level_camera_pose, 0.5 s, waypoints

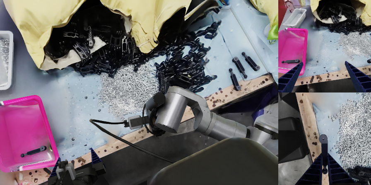R 42 1023 96, -25 97 -6, -23 0 97, 13. L -202 872 -29, -24 57 78, 96 1 29, 103. Camera 1095, 0 98 20, 100 0 0
R510756274475597494477500597013 L450718243476557578596501529103

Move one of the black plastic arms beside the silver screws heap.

R498759268476596489458500591000
